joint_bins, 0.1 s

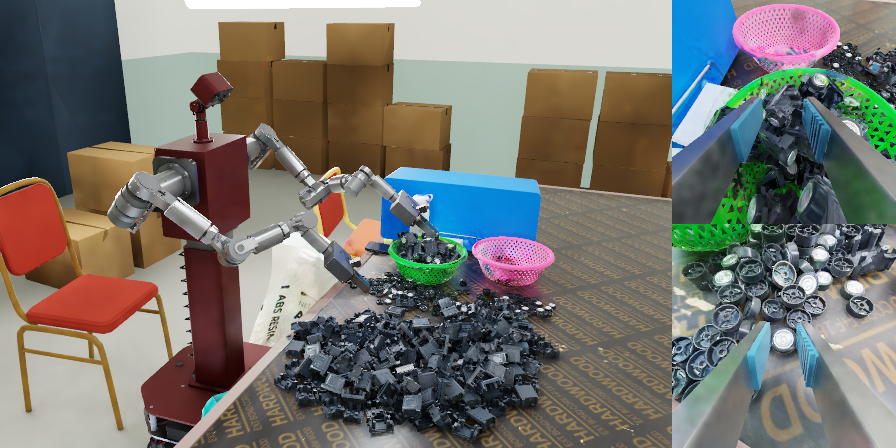R joints -42 105 35 -61 4 64 39, 533 40 21, 65 25 -71, 35 -94 -1, 23. L joints -138 -95 130 -69 11 75 -49, 697 266 147, 76 11 -64, 15 -99 1, 36. Camera 1034 -1616 863, -32 88 -34, 94 34 0

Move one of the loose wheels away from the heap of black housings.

131 128 129 125 133 131 122 0 127 129 128 119 124 137 133 125
